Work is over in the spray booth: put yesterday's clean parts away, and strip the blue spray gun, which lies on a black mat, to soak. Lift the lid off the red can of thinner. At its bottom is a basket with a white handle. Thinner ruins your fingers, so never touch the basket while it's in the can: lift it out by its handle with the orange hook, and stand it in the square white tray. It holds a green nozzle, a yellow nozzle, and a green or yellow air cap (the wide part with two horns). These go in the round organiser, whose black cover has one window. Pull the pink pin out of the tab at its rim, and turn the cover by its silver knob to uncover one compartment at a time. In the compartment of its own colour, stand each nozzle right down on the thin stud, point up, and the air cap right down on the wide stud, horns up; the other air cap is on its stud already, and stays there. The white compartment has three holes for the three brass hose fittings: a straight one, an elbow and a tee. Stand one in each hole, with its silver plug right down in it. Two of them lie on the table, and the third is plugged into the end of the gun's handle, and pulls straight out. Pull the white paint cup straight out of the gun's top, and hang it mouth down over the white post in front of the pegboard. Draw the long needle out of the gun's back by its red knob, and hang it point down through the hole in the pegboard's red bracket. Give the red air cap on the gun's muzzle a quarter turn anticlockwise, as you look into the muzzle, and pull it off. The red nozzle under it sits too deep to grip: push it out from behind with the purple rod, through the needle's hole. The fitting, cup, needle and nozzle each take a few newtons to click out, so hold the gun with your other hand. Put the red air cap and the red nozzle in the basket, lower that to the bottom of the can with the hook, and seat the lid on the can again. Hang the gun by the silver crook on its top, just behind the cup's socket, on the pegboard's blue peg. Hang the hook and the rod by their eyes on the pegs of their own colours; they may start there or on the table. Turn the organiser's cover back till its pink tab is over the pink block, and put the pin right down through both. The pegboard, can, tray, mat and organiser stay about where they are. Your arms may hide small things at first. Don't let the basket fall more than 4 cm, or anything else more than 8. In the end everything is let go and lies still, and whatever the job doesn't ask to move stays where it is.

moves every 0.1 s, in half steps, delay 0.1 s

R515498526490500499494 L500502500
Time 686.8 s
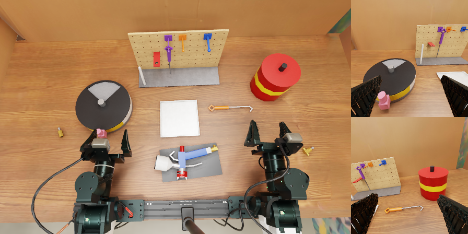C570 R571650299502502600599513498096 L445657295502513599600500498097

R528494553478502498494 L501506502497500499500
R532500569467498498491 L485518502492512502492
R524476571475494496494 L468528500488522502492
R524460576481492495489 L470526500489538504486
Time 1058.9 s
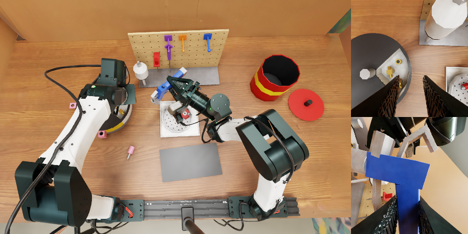C570 R492648336419483556520402499028 L450670333495590543600501508039

R525492507474518528490 L447512491474506494500
R530494508473520529490 L444514490470508496500
R527500508475518525490 L450508496475506496500
R530500508474518528490 L444508502473506497500
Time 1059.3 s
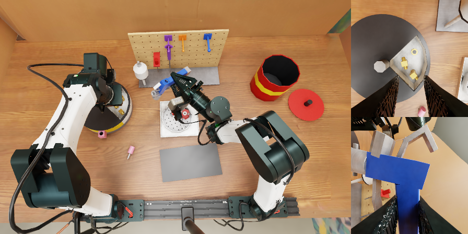C570 R495646339427479565532405506028 L438674329497597525600501508040

R534500511474520531490 L439508502470506496500
R530504508477516524490 L448504509478506498500
R536504512477518524490 L451506514481506499505
R543504515478520526490 L452502520480506497505
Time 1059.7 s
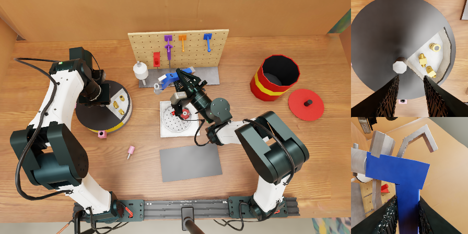C570 R499645342436478574544411511028 L428677328499600507600500508042

R551526522471524530490 L465500520487504498500
R555550529463526532490 L481500515
R560542537465528536490 L498492505
R562534545467528539490 L503488505
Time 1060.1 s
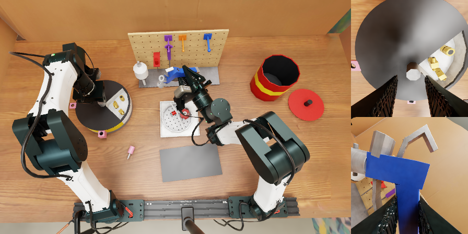C570 R504645345447477582558420515028 L423678330500600499600500507045

R565540546470528537490 L504490503
R563544543471526534490 L504492503
R567552545471524534490 L502492503
R570558548469526535490 L504496503
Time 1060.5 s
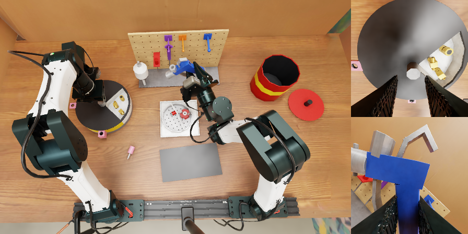C570 R513648351462480591572433515028 L423677331500600500600500507045

R574562550471524534490
R568562544475522533490
R558558538479518528490
R542550529482514521490
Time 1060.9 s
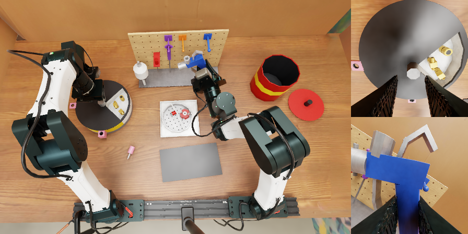C570 R524653357477486596584447513028 L423677331500600500600500507045

R531548519485510515490
R526546513488506511490
R522548511486504508490
R521548509488504507490
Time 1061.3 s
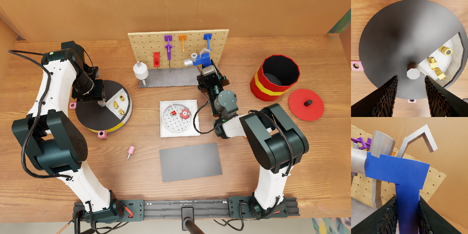C570 R529657360482490598588454511028 L423677331500600500600500507045

R517546506489504504490
R515548506489504504490
R516546505489504504490
R519546505489504504490
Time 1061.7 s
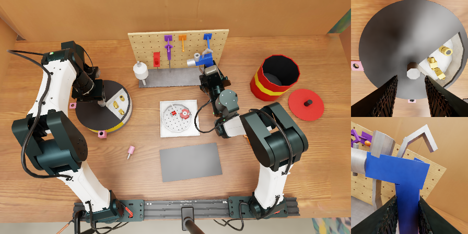C570 R531659360484492598589456511028 L423677331500600500600500507045

R516544505489504501490
R511542503489502501490
R507538501491502500490
R505536502491500500490
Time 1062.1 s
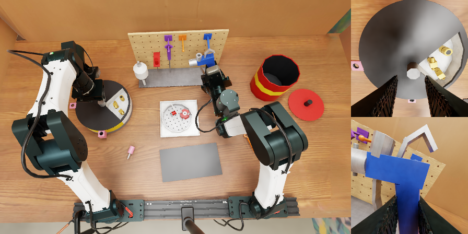C570 R532661361485493599590458511028 L423677331500600500600500507045

R507536501491502500490
R505536502493502499490
R504530500493500499490
R504518500
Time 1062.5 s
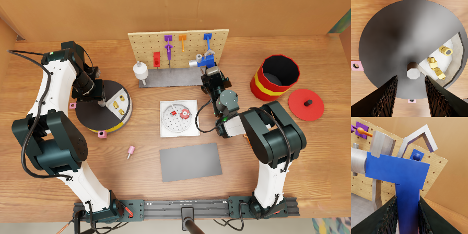C570 R533664361485495599590458511028 L423677331500600500600500507045

R503504498
R501504497
R498504497
R498504497
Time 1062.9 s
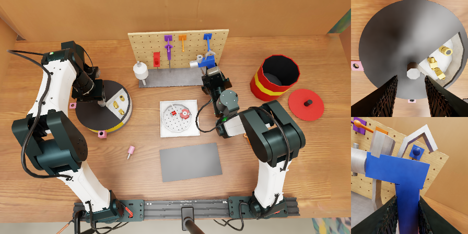C570 R534665361486496599590458511028 L423677331500600500600500507045

R498504497
R498504497
R498504497
R499504498
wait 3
L503508494497502499500
L507516487496502500500
L509532488496504500495
L511544487493504499495
L511538491496504500500
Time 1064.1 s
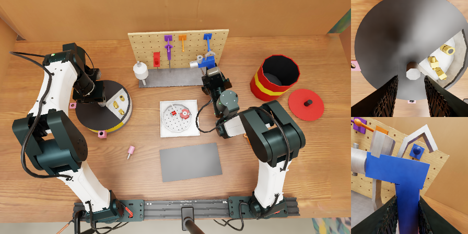C570 R534665361486496599590458511028 L423679330501600499600500506042

L509538492
L507538492
L507536492
L507532492
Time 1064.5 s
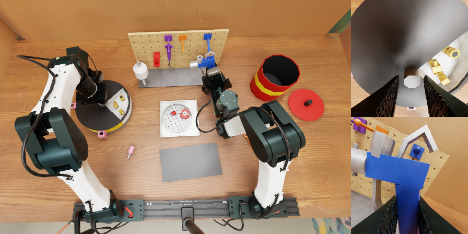C570 R534665361486496599590458511028 L423683330501600499600500506041

R498500505 L504520495
R497498511499500498490 L504512500500504500500
R498496517497502499490 L503506505
R497488520 L502504508503504501500
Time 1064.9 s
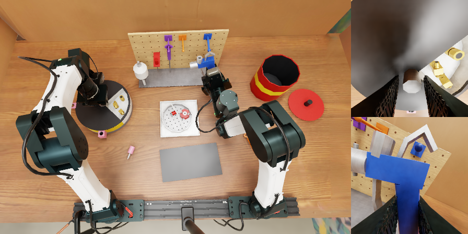C570 R534667361486499599590458512028 L423685330501600498600499506041

R497478520 L503502505
R496470518508502502490 L503504505
R497472515508500502490 L503504505
R497474515508500502490 L503504505
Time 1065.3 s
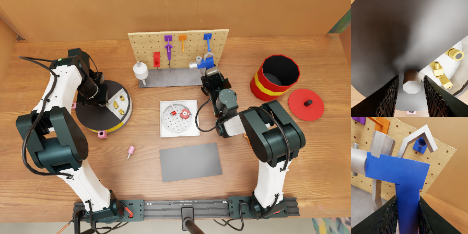C570 R533668362486501599589457513028 L423685330501600499600499505041

R497472515508500502490 L503502505
R499472514508502502490 L504502503
R500478512505502502490 L503504501
R501488506
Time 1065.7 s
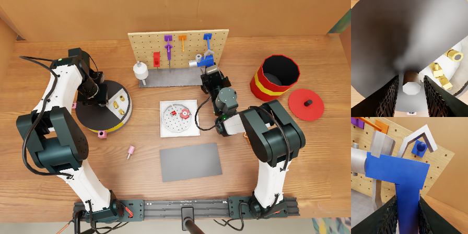C570 R533666363486499599590458513028 L424685331500600500600500504041

R502492503
R501494502 L501502497
R501496502 L501502497
R501496502
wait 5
L501502497498498501460
